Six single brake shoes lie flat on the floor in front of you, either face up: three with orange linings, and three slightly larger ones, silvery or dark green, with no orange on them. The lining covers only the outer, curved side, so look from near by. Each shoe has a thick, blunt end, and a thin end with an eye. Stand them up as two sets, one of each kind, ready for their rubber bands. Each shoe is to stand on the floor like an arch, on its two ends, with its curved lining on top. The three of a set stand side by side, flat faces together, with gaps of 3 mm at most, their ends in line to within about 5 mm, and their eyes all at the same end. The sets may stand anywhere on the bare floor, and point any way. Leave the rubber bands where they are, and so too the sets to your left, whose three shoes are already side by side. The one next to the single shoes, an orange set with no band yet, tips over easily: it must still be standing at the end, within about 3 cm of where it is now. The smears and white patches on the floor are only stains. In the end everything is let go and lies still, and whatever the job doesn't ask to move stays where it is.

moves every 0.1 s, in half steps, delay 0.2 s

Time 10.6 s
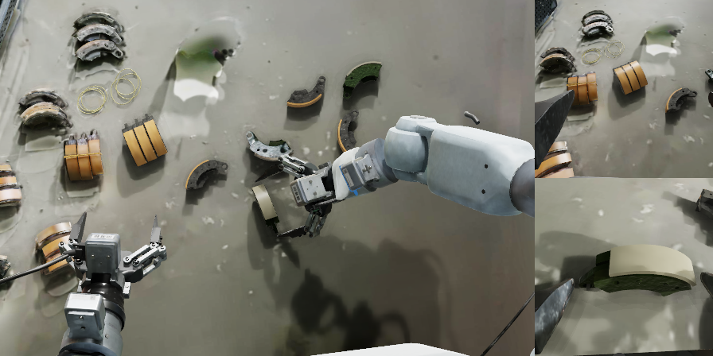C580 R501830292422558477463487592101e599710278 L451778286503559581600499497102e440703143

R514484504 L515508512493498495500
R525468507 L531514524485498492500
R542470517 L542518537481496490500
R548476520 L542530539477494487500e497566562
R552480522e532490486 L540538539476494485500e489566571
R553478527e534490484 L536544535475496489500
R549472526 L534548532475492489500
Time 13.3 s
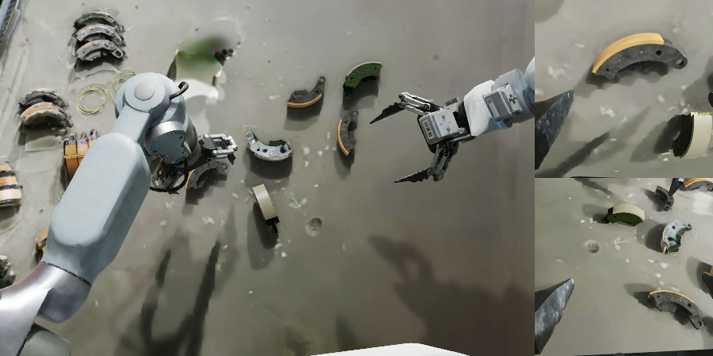C580 R548802312422558476463487592101e625695268 L481822305520596479586494551102e431729238

R513500506 L492510503487496505500
R513500506e499512490 L500504502
R507498505e499512490 Le480484516
R502500504 Le480484514
L490502501
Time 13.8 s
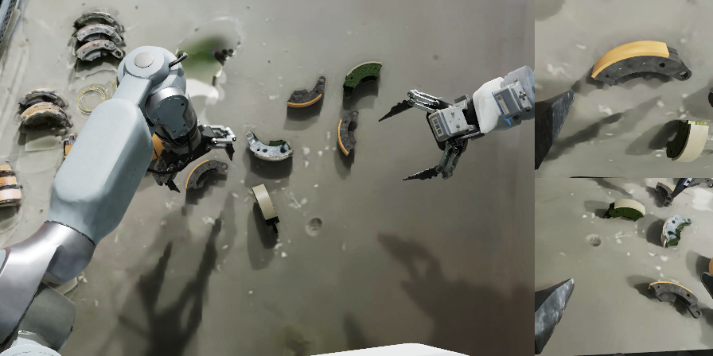C580 R551802313422558477463487592101e625696267 L480824306519594470584500554102e432725248

L496502500
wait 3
L498510502
L498518502
L500518502
L504514500e487480525
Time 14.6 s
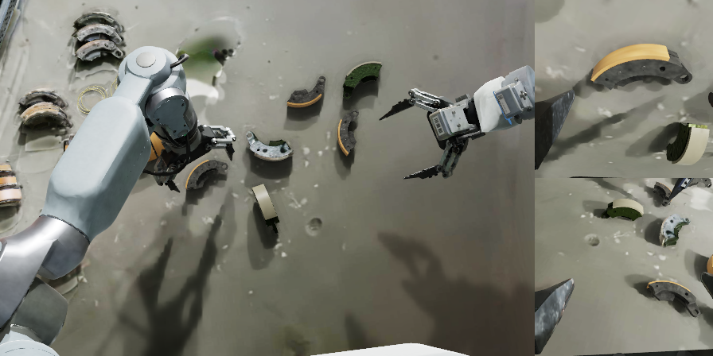C580 R551802313422558477463487592101e625697267 L478826306518594471584501554102e430723250

L504514500e481476528
L490516501
L494514499
L500510500
L504504502e490484517
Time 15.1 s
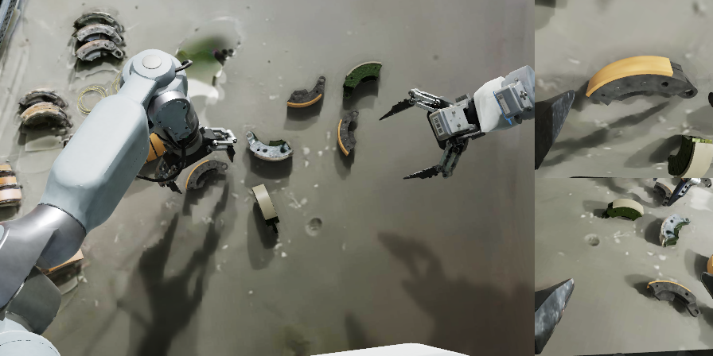C580 R551802313422558477463487592101e625697267 L478830306518594471584501554102e429721254

Le488484517
L492500503
hold
hold
hold
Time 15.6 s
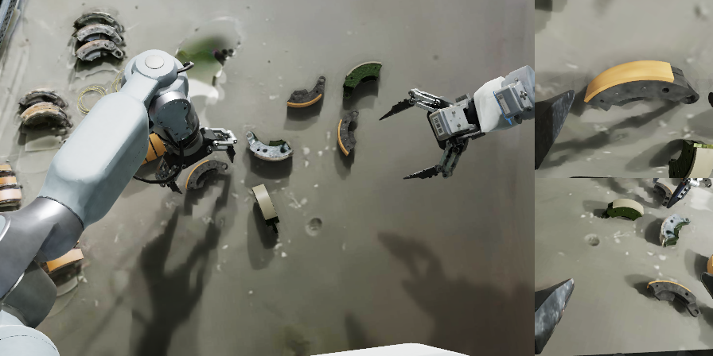C580 R551802313422558477463487592101e625697267 L479831307518594471584501554102e428719256

L500498500500500500466
L500498500500500500466
L502500500500500500476
L502500500500500500485
L502498500500500500485
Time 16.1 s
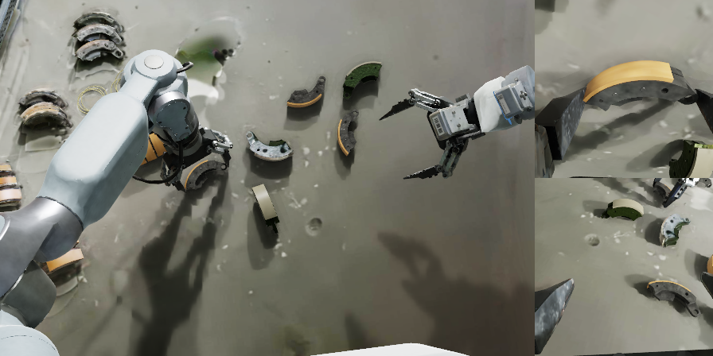C580 R551802313422558477463487592101e625697267 L478831307518594471584501554084e427719255

L502498500500500500485
L502480500
L502458500
L510446499507508493490
L518444498514516488490e436468492
L530450485518522482490e431464490
L533456480522528483490
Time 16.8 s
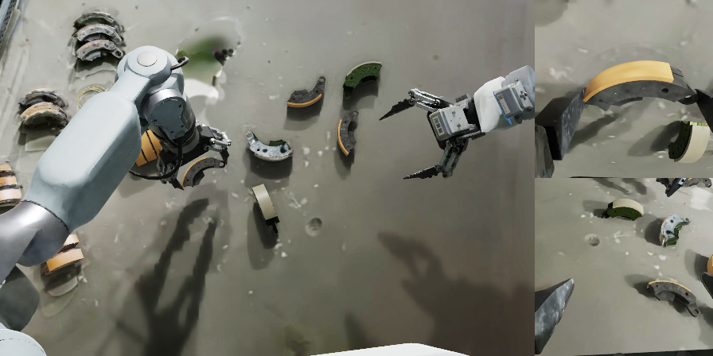C580 R551802313422558477463487592101e625697267 L479822306521594473586496551084e421717253

L546462471522530483490
L552466466521528480490
L555472462521528480490e460476483
L551478464522526483490e459470489
L551480464524528485490
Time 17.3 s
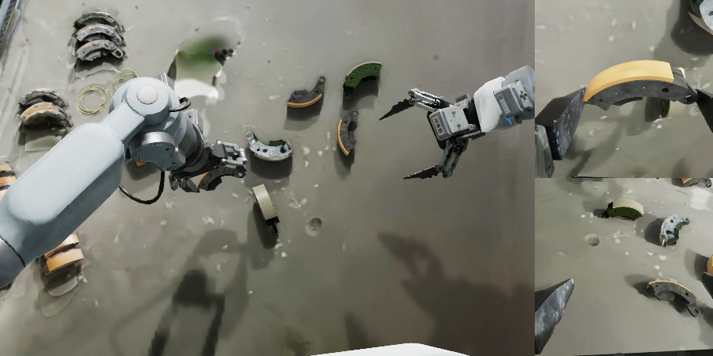C580 R551802313422558477463487592101e625697267 L488813300531594487593473526084e408711247

L553482464524528485490
L555486458522526483490
L554488456522526483490e478476499
L553492458522526485490e481472510
L549492462524528487490
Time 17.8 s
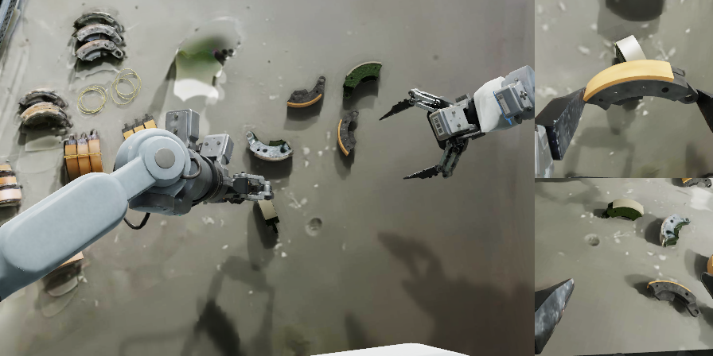C580 R551802313422558477463487592101e625697267 L501810292543590500590457497084e401708243

L551494462524526485490
L551498458524524487490
L552502456524524487490e500498502
L554500456522524485490e502500504
L549504462524524487490
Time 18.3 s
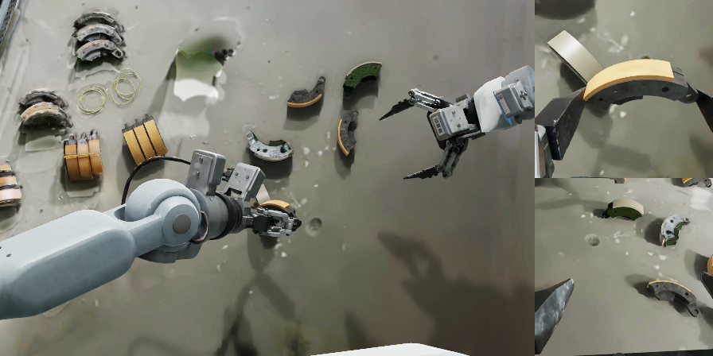C580 R551802313422558477463487592101e625697267 L512809284554583510581452465084e399706242

L551504464526524487490
L552510456524524487490
L549514460524524487490
L547518461524524487490
L547520463526522487490
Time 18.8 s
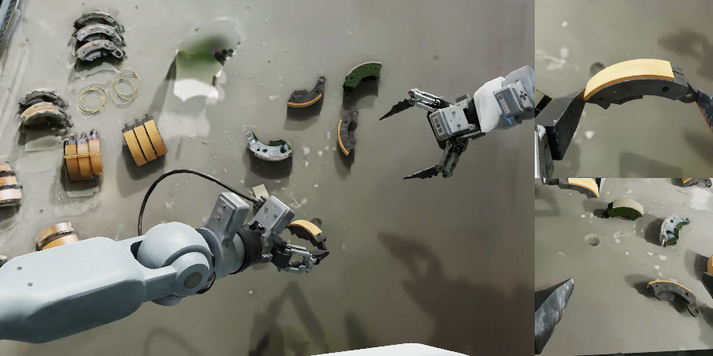C580 R551802313422558477463487592101e625697267 L524811275567573516564455437084e401708242

L545524465526522489490
L543526463526522489490
L540530467526520487490e534534488
L536536466526520489490e538538486
L529538473527520489490
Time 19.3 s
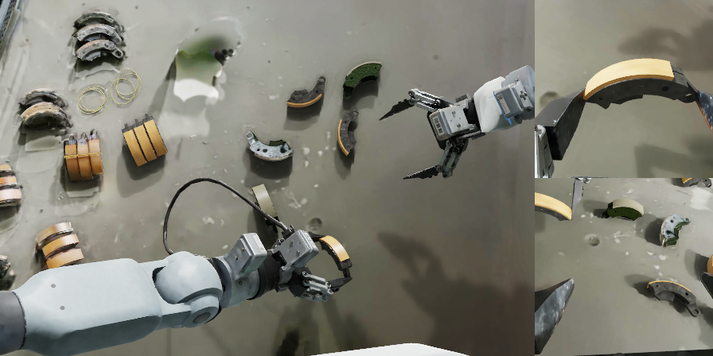C580 R551802313422558477463487592101e625697267 L535816268578559518544468416084e408714242

L524534483528520487490
L514532488527518489490
L507530489527518491490
L507524493529518489490
L506520497530516487490
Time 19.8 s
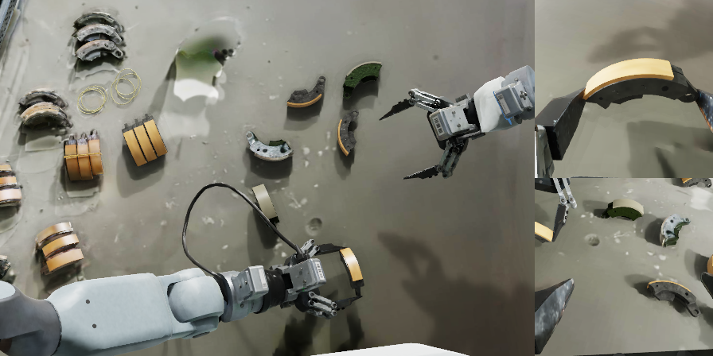C580 R551802313422558477463487592101e625697267 L541823263588545517524489404084e417721241

L502522496525512491490
L502522496521510492490e530522482
L502516496511506495490e523518479
L502516502
L504510502
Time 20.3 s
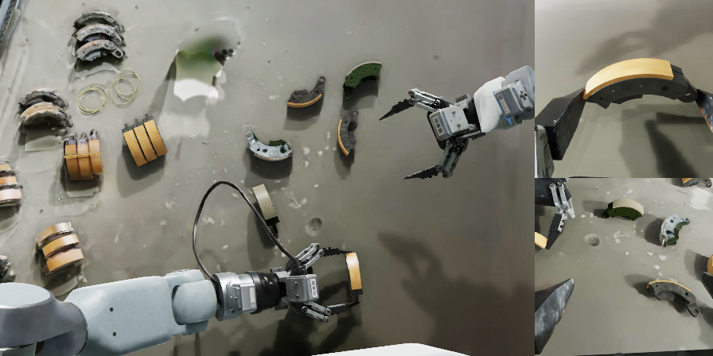C580 R551802313422558477463487592101e625697267 L541828262593534515513508401084e425726240

L506508501
L506504499
L504502498
hold
hold
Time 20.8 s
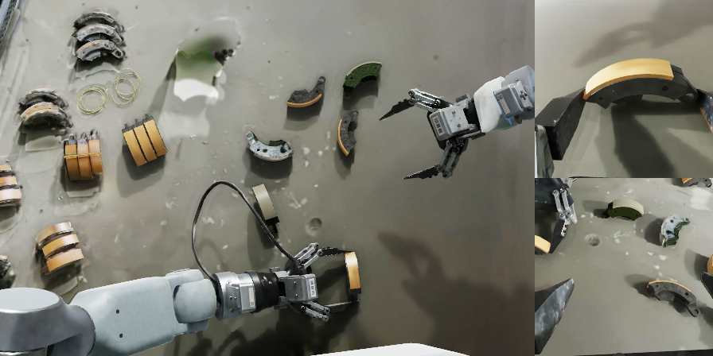C580 R551802313422558477463487592101e625697267 L542830262593534515513508401084e427728238

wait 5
L500500500500500502519
L500500500500500502519
L500500500500500500515
hold
hold
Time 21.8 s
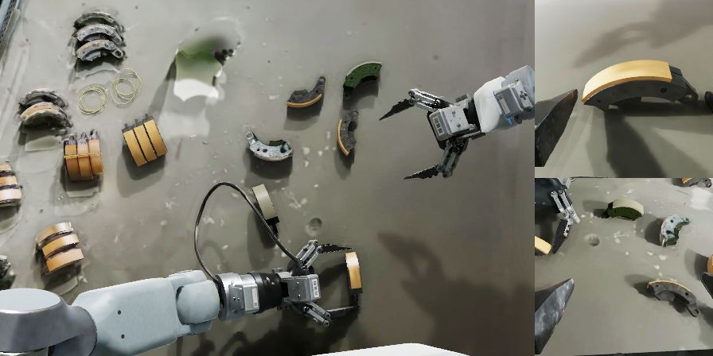C580 R551802313422558477463487592101e625697267 L542830262593534515513508401101e427728238

hold
hold
L482486498
L466474494
L466458502509502505500
L479446510519502508500
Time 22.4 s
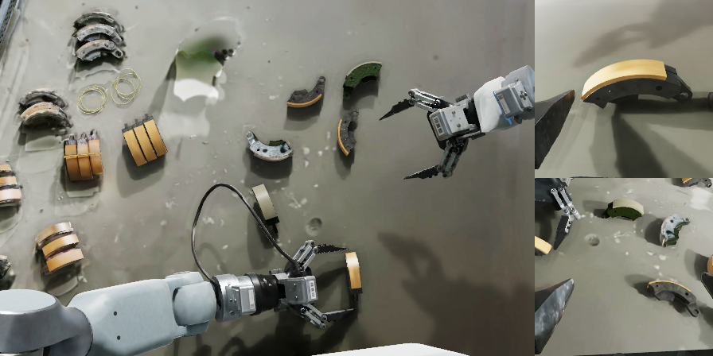C580 R551802313422558477463487592101e625697267 L538828261593535515513507401101e423725238

L490434517525504509500e438466493
L488436517529506512500e443464489
L486436531531504514500
L486440533532504516500
L487444537532506516500
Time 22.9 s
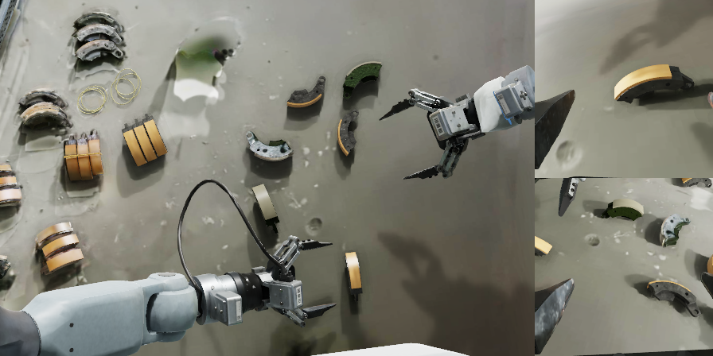C580 R551802313422558477463487592101e625697267 L531817266587545522505535406101e407716237

L484450534530508516500
L483456542530508516500
L480460546528508518500
L480466548528510519500
L480470550528510519500
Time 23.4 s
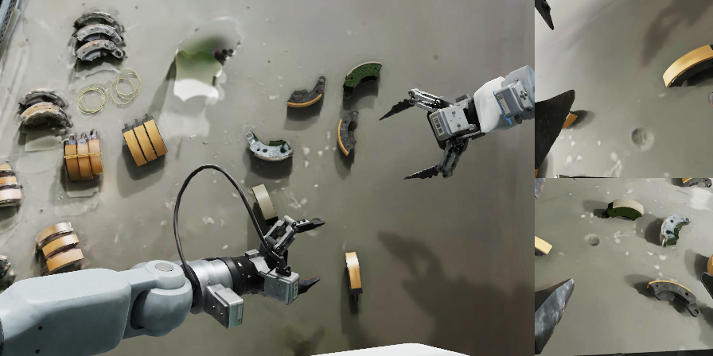C580 R551802313422558477463487592101e625697267 L525808275581552528492557418101e400709240

L480476550528510519500e487478510
L480480550528512521500e489480511
L479482556528510521500
L479484560526510521500
L479492554525512523500
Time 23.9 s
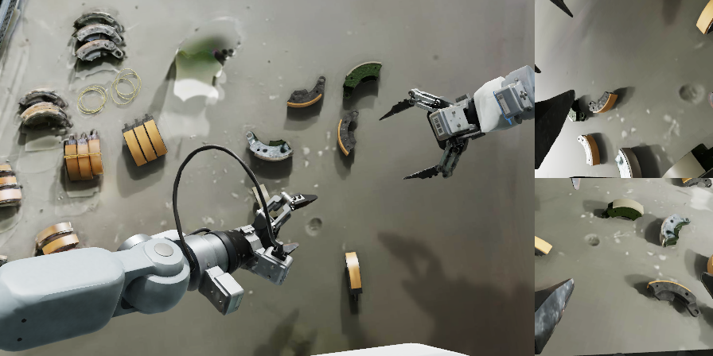C580 R551802313422558477463487592101e625697267 L519804288572559535472572437101e397703244

L479496554525514523500
L484500552523514523500
L481504554523514525500
L481510554523514527500
L479514554523514527500
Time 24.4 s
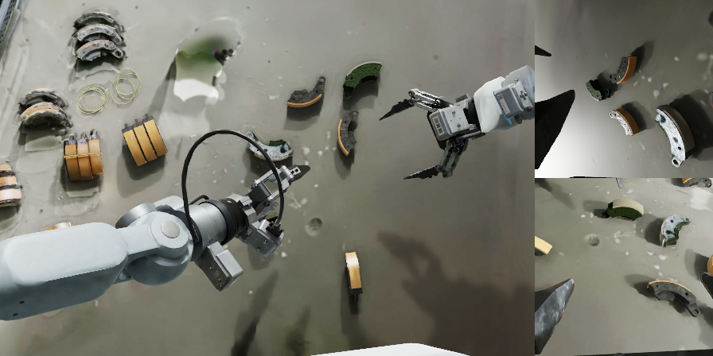C580 R551802313422558477463487592101e625697267 L513805302563566541448575458101e399699251

L482520550521516525500e519500526
L480526550519516526500e521502525
L480532548519514526500
L484532546519516526500
L484536532517516528500
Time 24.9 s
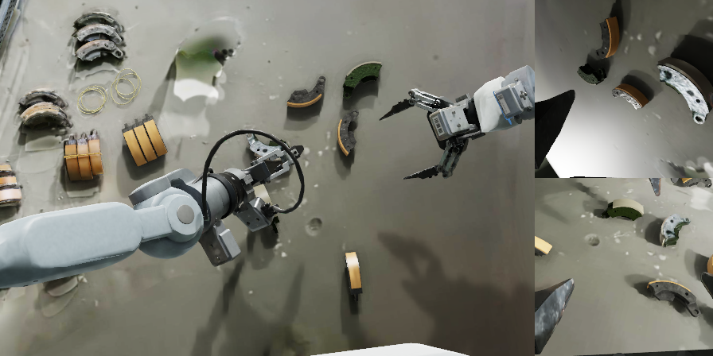C580 R551802313422558477463487592101e625697267 L508811315552572546427565481101e404698259

L486532529518516530500
L494518515510510517500
L499512510508510515500
L492516513513514526500
L501516510515518528500
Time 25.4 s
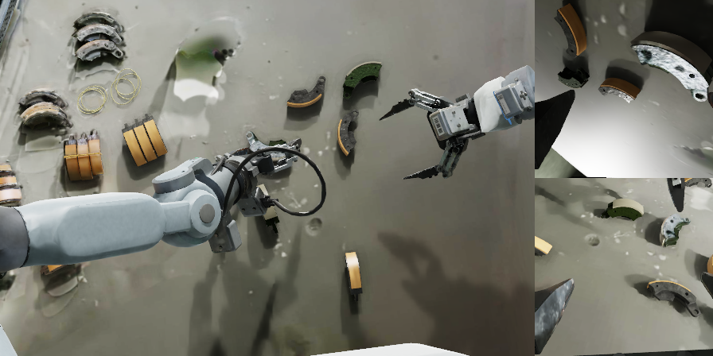C580 R551802313422558477463487592101e625697267 L505818320541576550413549498101e412699266

L501514508515520528500
L495514507513518530500
L497512508513518530500
L499510508511520529500
L497510506510520531500
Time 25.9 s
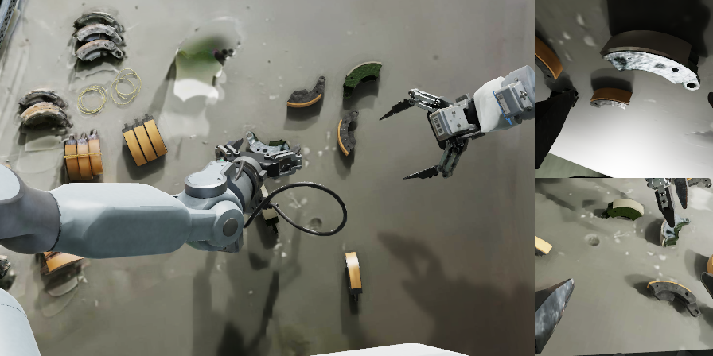C580 R551802313422558477463487592101e625697267 L505822322529579554404523518101e421698273

L497508506509516527500
L500510502506514521500e524508505
L498506504503508512500e506508497
hold
L504498500
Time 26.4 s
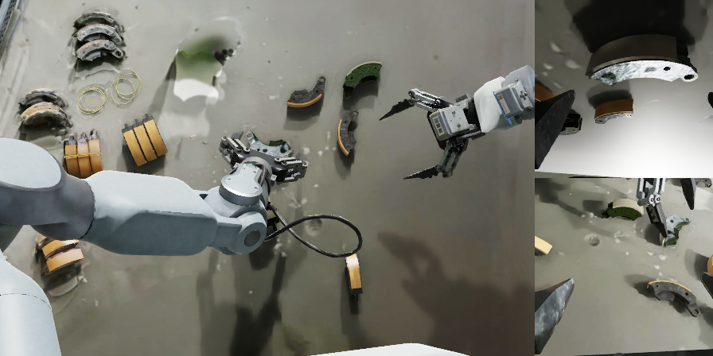C580 R551802313422558477463487592101e625697267 L504824323519581556405501531101e429698278

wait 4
L502508502500502498500
L502514504500504498500
L498514504
L498512500
L500514498
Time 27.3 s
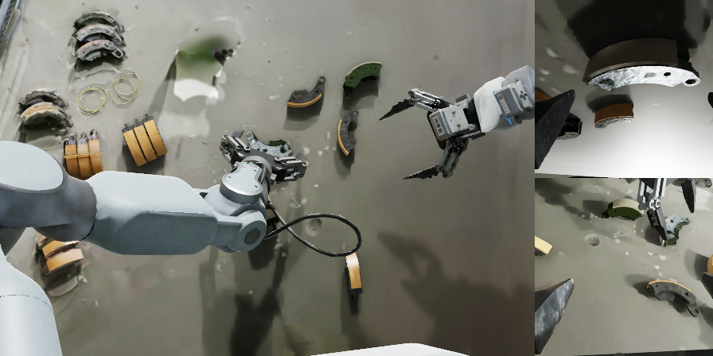C580 R551802313422558477463487592101e625697267 L504826324520581556405501532101e429700277

L498516498e496520483
L498516500e494522481
L496514500
L498506502
hold
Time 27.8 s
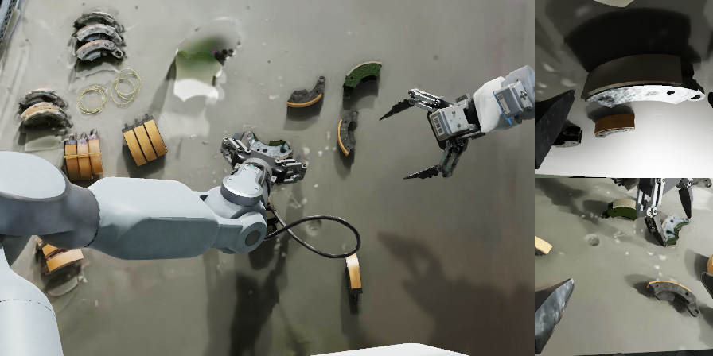C580 R551802313422558477463487592101e625697267 L504829324520581555406501533101e429702275

hold
hold
L500500500500502500471
L500500500500502500471
L498500502500500500480
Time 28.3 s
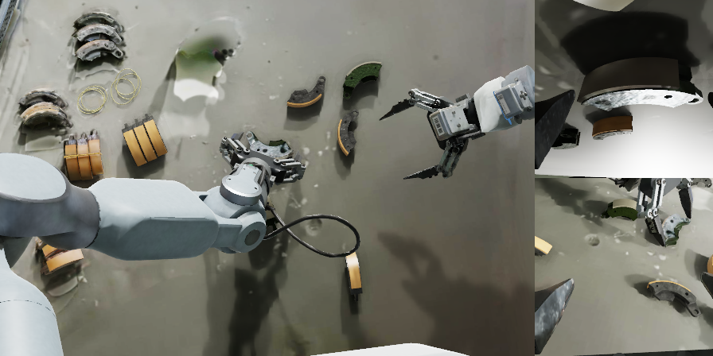C580 R551802313422558477463487592101e625697267 L504829324521581555406502533093e429703274

L498500500500500500485
L498500500500500500485
L498500500500500500485
L498480500
L496460498
L493444489499496492490
L492438479496492483490
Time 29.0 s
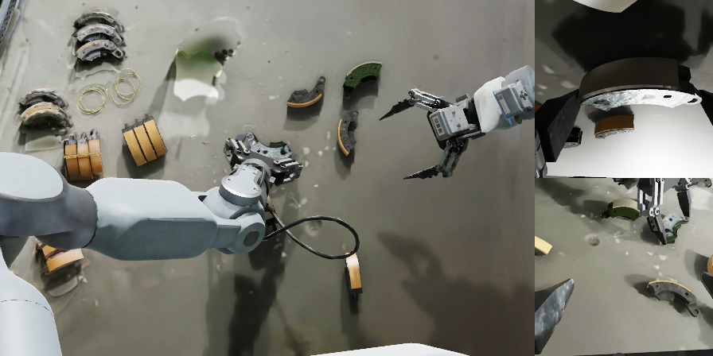C580 R551802313422558477463487592101e625697267 L504826323520581555406501533089e426701274

L486446466493488477490
L487452460493486473490e424486459
L480464451491484473490e426492449
L479472443489484471490
L479482441489486471490
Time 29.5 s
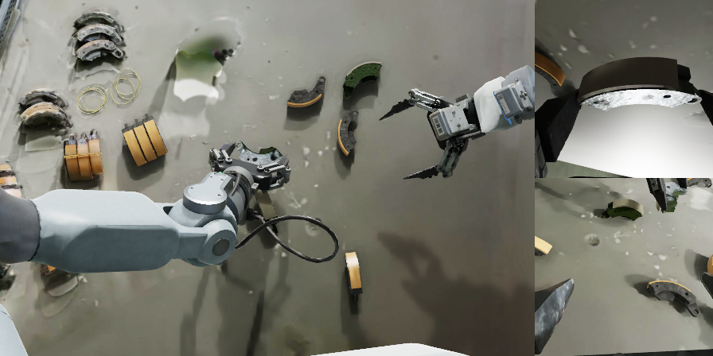C580 R551802313422558477463487592101e625697267 L499815315530579554405521522089e411696267

L477490441487486472490
L486496464475454461490
L497496490462424447490
L508492503461418443490
L503492506460416445490e485550408
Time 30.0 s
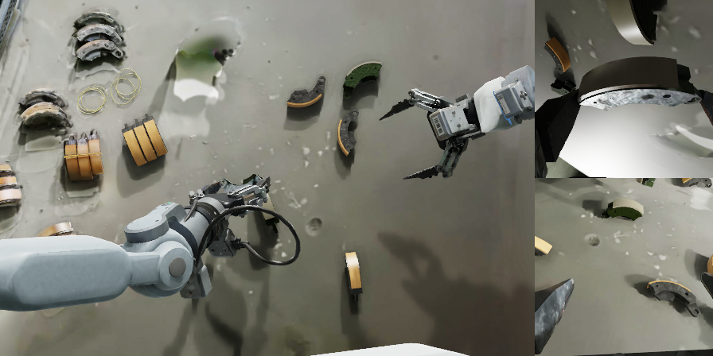C580 R551802313422558477463487592101e625697267 L494813303539577550418554481089e399698251

L501494506460416445490e493552405
L502494504460416445490
L488502480473446458490
L479506457485476470490
L474524445485486476490
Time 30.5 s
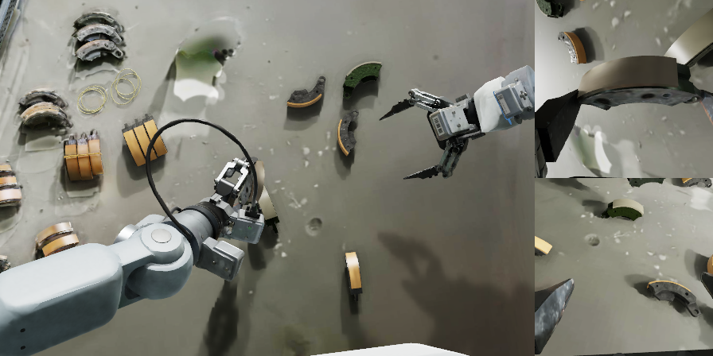C580 R551802313422558477463487592101e625697267 L496813301541575551484561423089e396707232

L484530452485486476490
L489520474492492485490
L492522483492492487490e503508476
L501524488489488478490e507514477
L501528488485486476490
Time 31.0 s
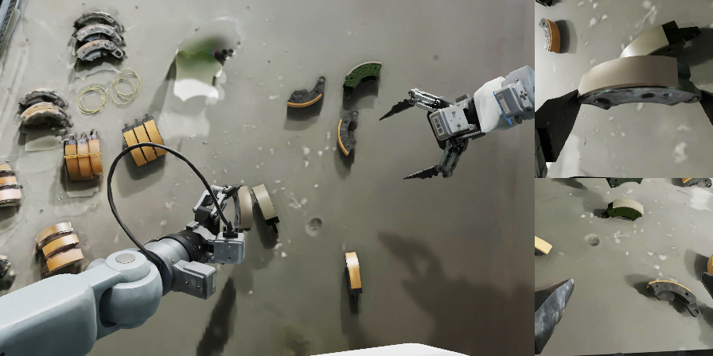C580 R551802313422558477463487592101e625697267 L492819291551572547502553415089e393707222

L499526494483488476490
L502520502483488476490
L502518504483488478490
L502516500483488478490
L502514502481488478490
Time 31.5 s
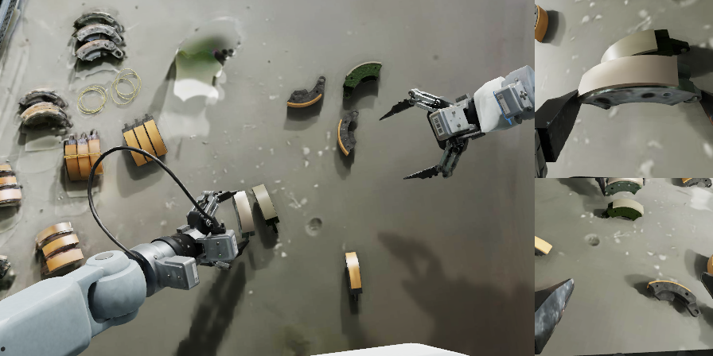C580 R551802313422558477463487592101e625697267 L494824288563566542525534409089e396711220

L502514502481490478490
L501512506481490478490
L502512504482492482490
L502512504486492486490
L502506504493496493490
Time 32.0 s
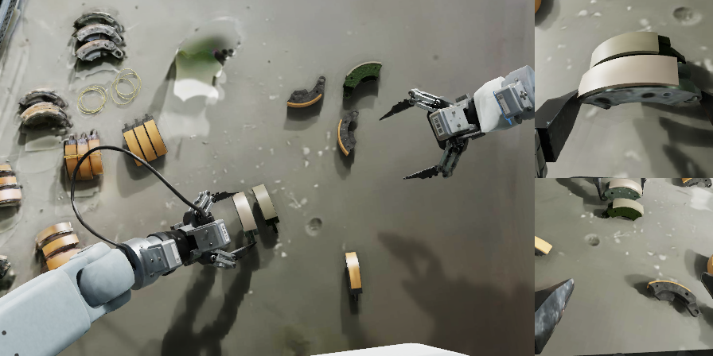C580 R551802313422558477463487592101e625697267 L496827288571560536536513408089e399714220

hold
L502496504
L502496502
L502496504
L502496504
L502496504
L503496504
L503496504
L502496502
L502496502
L502496504
L502496502
L507500505
L513504508
L515506508500498498490
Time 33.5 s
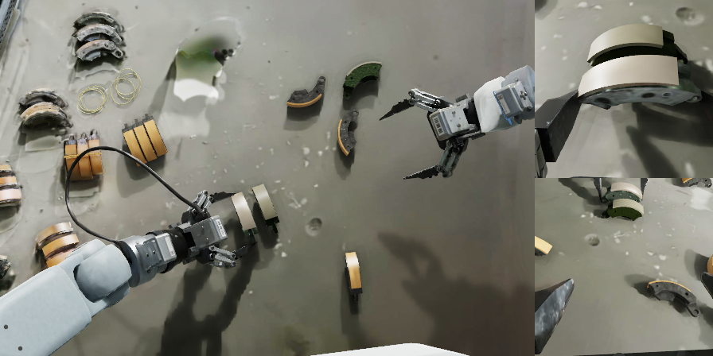C580 R551802313422558477463487592101e625697267 L496829288572559536538509408089e401716220

L511506507
L509506507
L511504505
L509502505
L505502505
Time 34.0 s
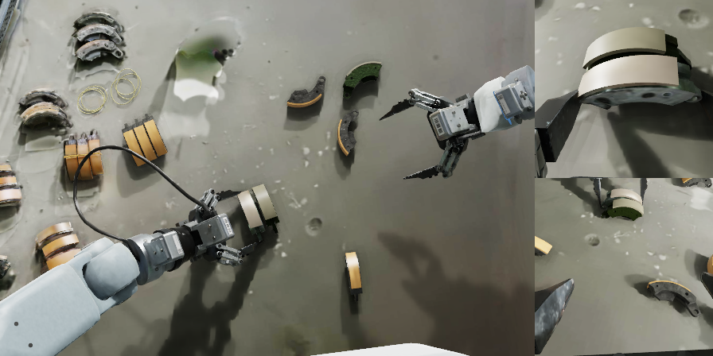C580 R551802313422558477463487592101e625697267 L499830289572559536539508408089e403717221

L502500504
hold
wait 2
L500500502500500500514
L500500502500500500514
L500500500500500500511
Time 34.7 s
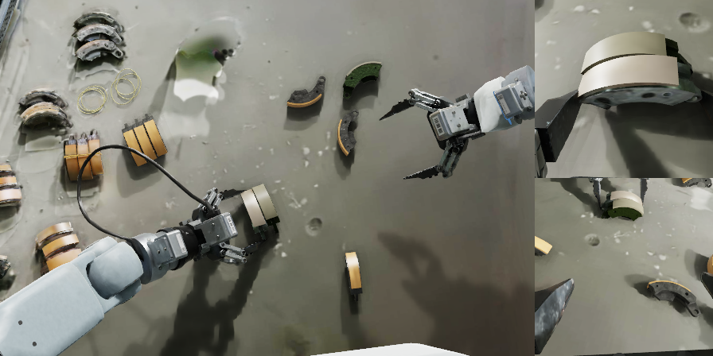C580 R551802313422558477463487592101e625697267 L500830290573559536539508408090e404718222

hold
hold
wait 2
R488508513499504494500 L489486493
R477516527497508488500 L479472487
R464524534496510481500 L465462490
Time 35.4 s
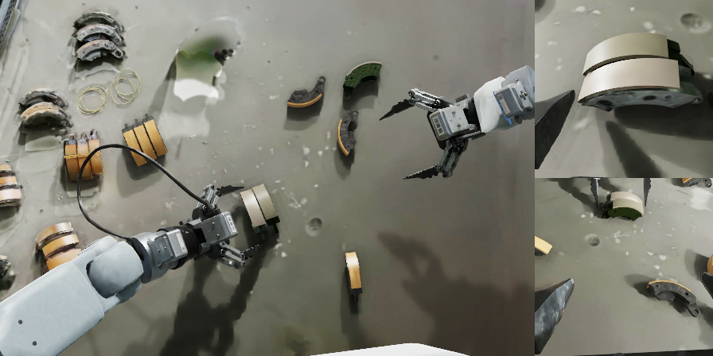C580 R550804315424561478465490593101e623697268 L498828289573558536539509408101e401716221

R464534534497514477500 L465456492
R466540528497514477500 L468450496
R471542523497514477500 L476444495
R478536519499516478500e486514500 L482442498
R482530514499516478500e492512497 L484444498
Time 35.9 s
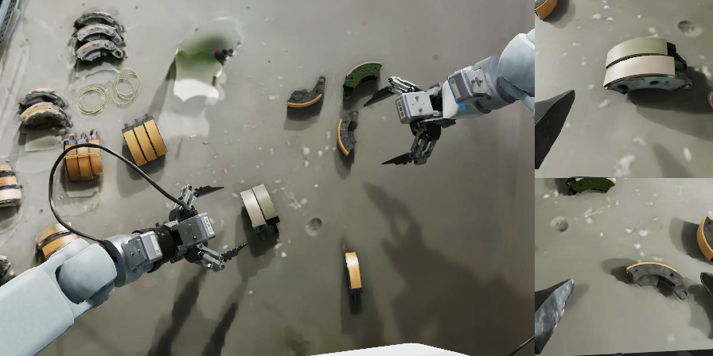C580 R544813322435574485476499597101e620699271 L490818288572559536539508408101e394709218

R485514504499510490500 L492466499
R486508500499508490500 L494474501
R493516505498516480500 L492472499
R490514503499518478500 L488472501
R488512503500516480500 L492476501
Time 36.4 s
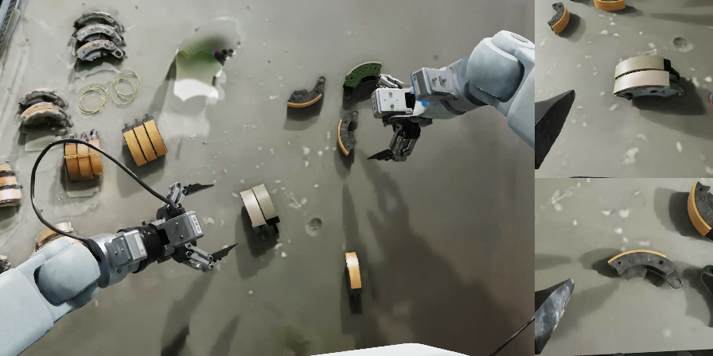C580 R542819325447585492490503599101e618700271 L487809288572559536539508408101e388702216

R488510501502516480500 L494480499
R488508499502518480500 L492482501
R488508497500518482500 L492484501
R490510497502518482500 L492486501e495494489
R490508499504516484500 L492488499e495494489
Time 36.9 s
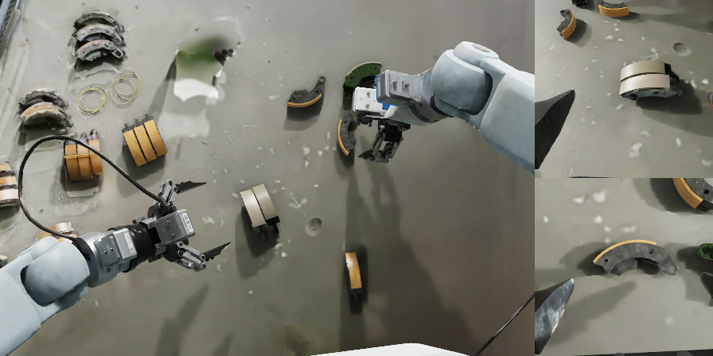C580 R542823327465594501509503600101e618701271 L485805288573558536539508408101e386698215

R489508495501514488500 L492492497
R490504497501506494500 L491494495
R494500497 L490494497
R498498500 L494498497
hold
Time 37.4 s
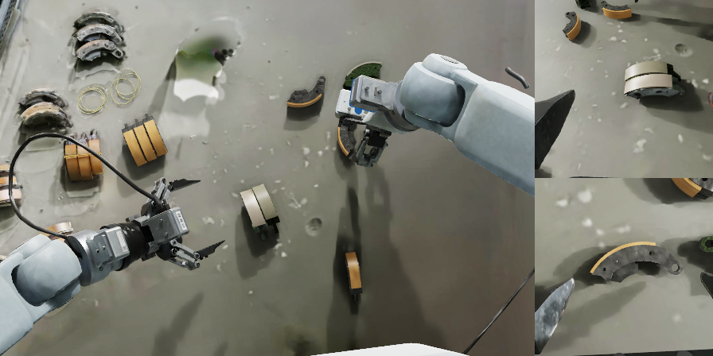C580 R540825327474596505518499598101e615704271 L483802288572559537539509408101e385697213

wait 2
R496506502
R493514505
R498518504
R504518502
R506518501
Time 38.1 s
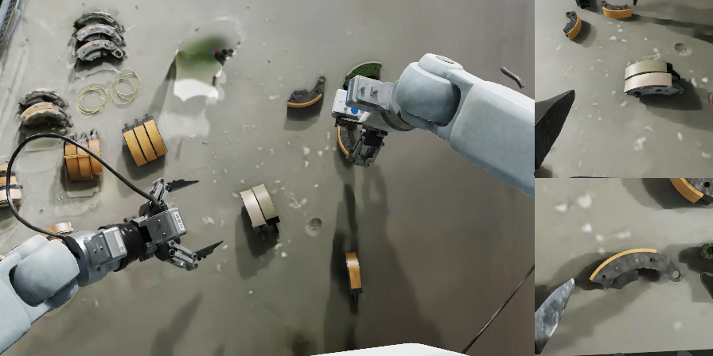C580 R539826327474596505518499598101e614705271 L483802288573558536539508408101e384696213

R502518498
R502518498
R502516498
R504510498e497496508
R504504498e499492508
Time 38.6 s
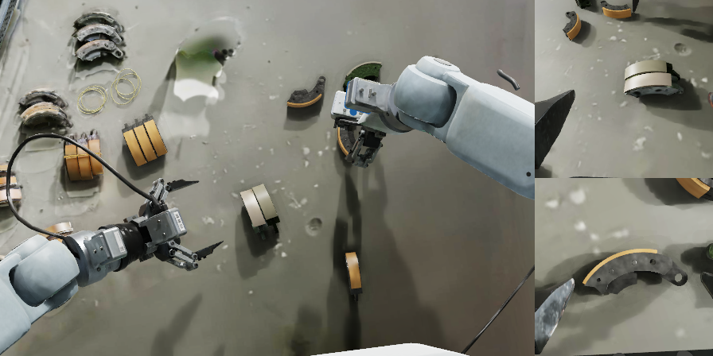C580 R539830327474596505518499598101e612706272 L483802288573558536539508408101e384696213

R504500502
R503500504
hold
hold
hold
